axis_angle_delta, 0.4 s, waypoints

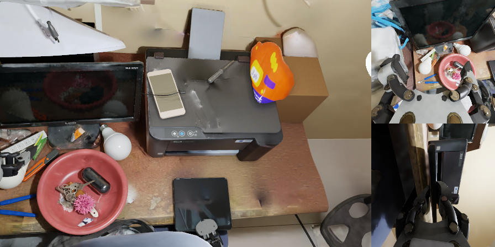R 331 -228 18, 94 35 6, -6 1 100, 11. L 461 244 305, 82 -12 -56, -15 -99 -1, 121. Camera 144 5 1037, 44 -18 -88, -8 -98 16

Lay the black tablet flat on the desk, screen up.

right position: 0.1 0.1 -0.4; rotation: 0.77 -0.45 0.45 0.5; gripper: 0.0
